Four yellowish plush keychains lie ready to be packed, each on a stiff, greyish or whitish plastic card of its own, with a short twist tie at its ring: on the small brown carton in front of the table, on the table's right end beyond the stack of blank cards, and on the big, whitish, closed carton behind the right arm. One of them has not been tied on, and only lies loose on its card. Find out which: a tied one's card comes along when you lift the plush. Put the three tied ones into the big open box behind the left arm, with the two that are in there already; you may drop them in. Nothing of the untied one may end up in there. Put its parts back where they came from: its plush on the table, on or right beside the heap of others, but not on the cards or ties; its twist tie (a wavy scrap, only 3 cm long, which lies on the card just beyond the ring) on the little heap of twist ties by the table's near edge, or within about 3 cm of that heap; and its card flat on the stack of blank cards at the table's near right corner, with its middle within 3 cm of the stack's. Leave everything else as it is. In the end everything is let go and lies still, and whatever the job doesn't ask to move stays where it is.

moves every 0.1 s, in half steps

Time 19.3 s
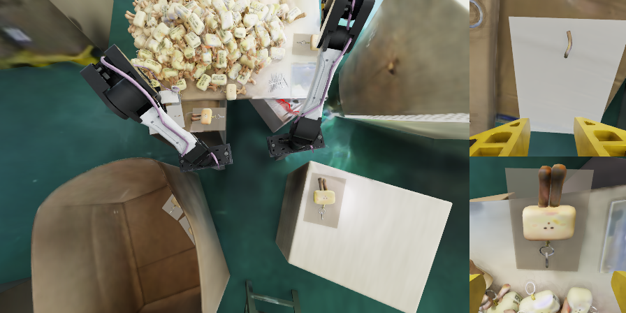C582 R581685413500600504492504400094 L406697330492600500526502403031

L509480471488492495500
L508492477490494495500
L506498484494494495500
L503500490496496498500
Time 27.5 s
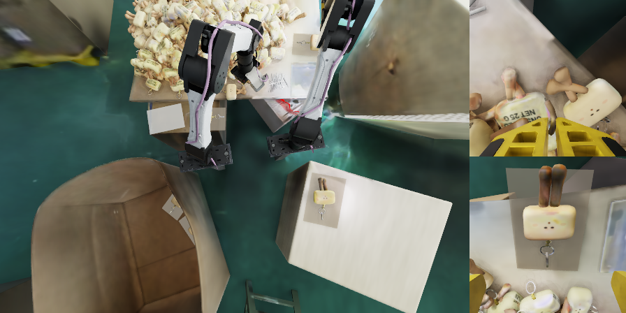C582 R581685413500600504492504400094 L504693358502600498427500432005

L654518531507532493496
L647532537509532495496
L641542540510532497496
L599570534506528501496
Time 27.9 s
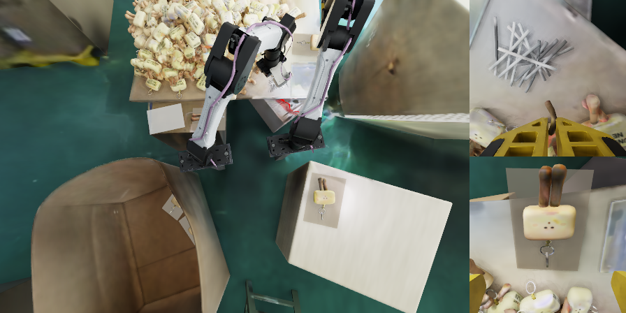C582 R581685413500600504492504400094 L529694366507600506416509446005

L560590526501522506496
L521602512497514508496
L503602508497510506496
L500588504498506504496
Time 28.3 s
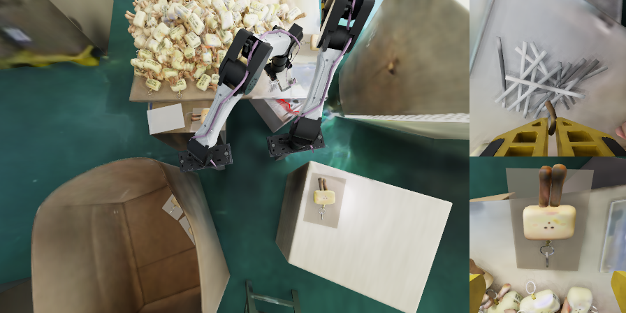C582 R581685413500600504492504400094 L534707366504600505412505452005

L501578506
L503558508
L505540509
L505526509502502498518
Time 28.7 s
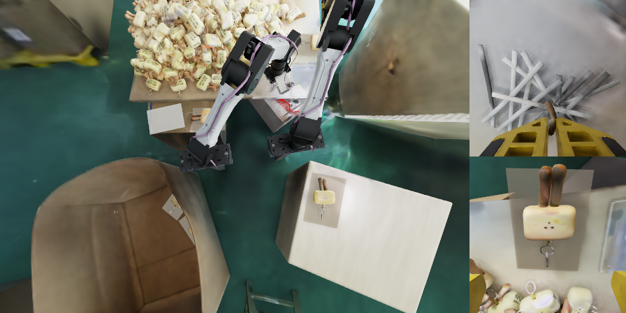C582 R581685413500600504492504400094 L534712367503600505412505453005

L503524506502502498518
L502524504500502500514
L500524502
L498524500
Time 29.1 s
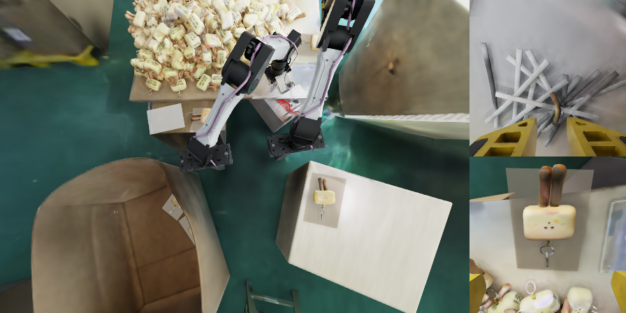C582 R581685413500600504492504400094 L535714367504600505412506453021

L498518498
L500508500
L498504500
L498504500
L498504498
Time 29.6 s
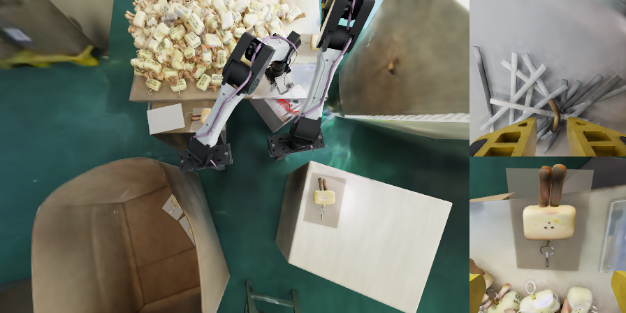C582 R581685413500600504492504400094 L535715367504600505411506454021

L498504498
L498504498
L498504498
L498504498
L498504500
L498504500
L498504498
L498504498
L498504498
L498482498
L498460498
L495434493
L495406491
L485378472498502502507
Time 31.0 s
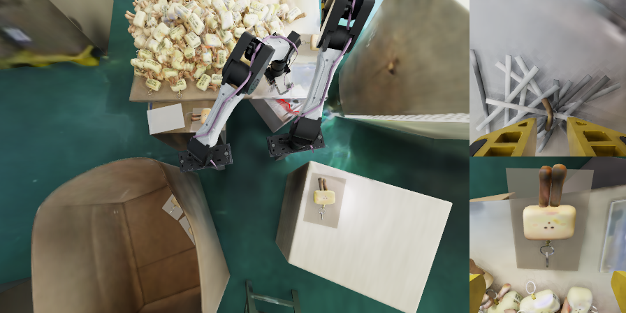C582 R581685413500600504492504400094 L533713366502600503411503454023

L482354460498502500507
L470338437498504500514
L460336416496506500511
L454338395494508501515
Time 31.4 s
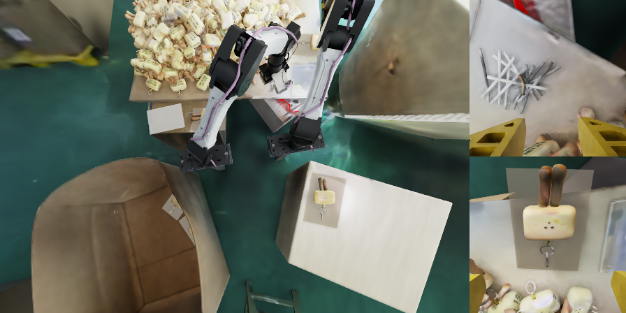C582 R581685413500600504492504400094 L527694357500600501411501454040

L453342389494508499510
L462346378496510498516
L465350370496510496511
L471354365499508494515
